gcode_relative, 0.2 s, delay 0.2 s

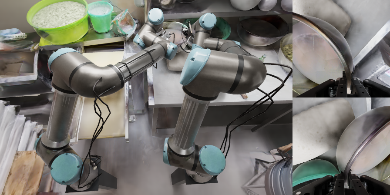R 771 -346 244, 63 4 -77, 36 87 34, 8. L 755 -137 231, 48 -10 -87, -47 81 -35, 8. Camera -115 -24 943, 52 -2 -85, -6 -100 -1

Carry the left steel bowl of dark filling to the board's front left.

T1 G91 G1 X-38.6 Y1.4 Z-0.1 A0.1 B0.1 C-0.7 S0.0
T2 G91 G1 X-36.6 Y2.2 Z0.2 A-0.2 B0.0 C-0.7 S0.2
